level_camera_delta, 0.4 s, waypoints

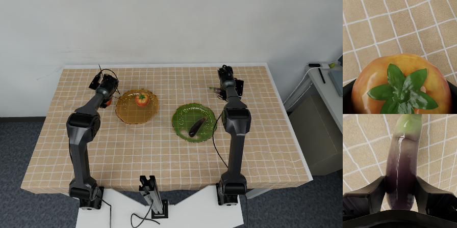R 318 872 690, 29 93 24, 17 -30 94, 41. L -364 869 628, -40 90 19, 31 -7 95, 74. Camera 954, 0 85 53, 100 0 0

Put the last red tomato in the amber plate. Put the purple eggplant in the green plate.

R500496501501499499459 L499494497500500500459
